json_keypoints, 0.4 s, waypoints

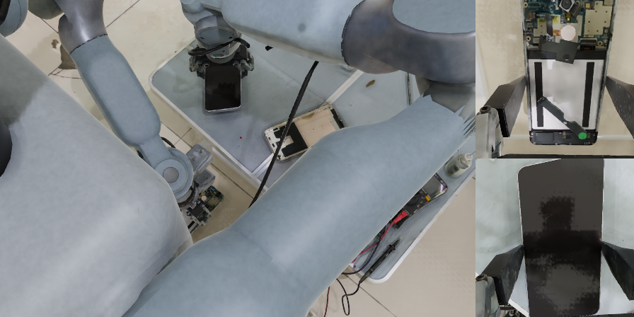R 389 116 304, 13 11 -99, 68 -74 1, 73. L 183 35 57, 7 -1 -100, 1 -100 1, 72. Camera 33 -239 1126, 28 24 -93, 66 -75 0
{"right": {"points": [373.5, 102.8, 421.9, 357.9, 149.9, 303.2, 420.6, 81.4, 304.1]}, "left": {"points": [173.9, 36.2, 176.9, 183.3, -10.5, 57.6, 182.4, 81.1, 56.9]}}

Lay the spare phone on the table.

{"right": {"points": [374.1, 125.9, 412.2, 363.8, 169.6, 294.2, 416.3, 111.2, 294.1]}, "left": {"points": [172.6, 37.2, 148.8, 181.6, -2.2, 29.3, 180.3, 75.7, 28.9]}}
